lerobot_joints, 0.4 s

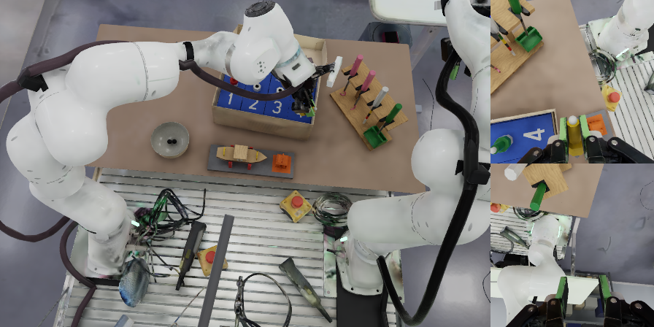R joints 4 -12 -12 -98 -14 60 -25, 345 -523 392, -47 -12 -87, 28 -96 -2, 41. L joints -22 6 -35 -108 -26 129 58, 300 -180 238, -19 -47 -86, -98 18 12, 14. Camera -248 -25 1162, 37 1 -93, 8 -100 1
{"right_j1.pos": 3.6, "right_j2.pos": -12.3, "right_j3.pos": -11.8, "right_j4.pos": -98.0, "right_j5.pos": -13.6, "right_j6.pos": 60.1, "right_j7.pos": -25.5, "right_grip.pos": 50, "left_j1.pos": -22.5, "left_j2.pos": 6.0, "left_j3.pos": -34.7, "left_j4.pos": -108.2, "left_j5.pos": -26.3, "left_j6.pos": 128.7, "left_j7.pos": 58.2, "left_grip.pos": 17}

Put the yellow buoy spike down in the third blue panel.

{"right_j1.pos": 3.6, "right_j2.pos": -12.3, "right_j3.pos": -11.8, "right_j4.pos": -98.0, "right_j5.pos": -13.6, "right_j6.pos": 60.1, "right_j7.pos": -25.5, "right_grip.pos": 49, "left_j1.pos": -15.5, "left_j2.pos": 6.8, "left_j3.pos": -33.0, "left_j4.pos": -113.3, "left_j5.pos": -50.6, "left_j6.pos": 129.1, "left_j7.pos": 88.7, "left_grip.pos": 0}
